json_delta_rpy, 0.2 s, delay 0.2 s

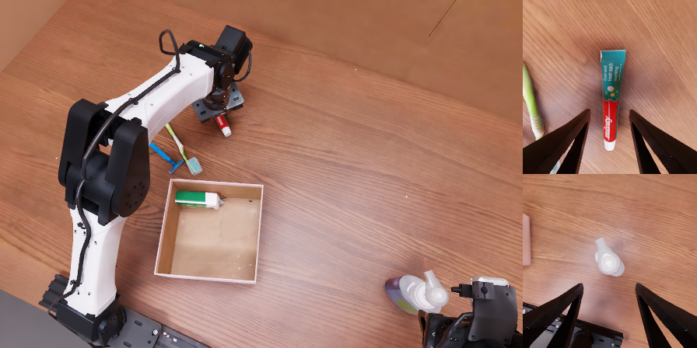R 231 -273 188, 40 12 -91, 30 -95 0, 67. L 492 255 36, 17 20 -97, 76 -66 0, 51. Camera 152 -3 760, 31 13 -94, 39 -92 0

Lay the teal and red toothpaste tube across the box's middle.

{"right": {"grip": 0.75}, "left": {"position": {"x": 0.1, "y": 0.0, "z": -1.1}, "grip": 0.54}}
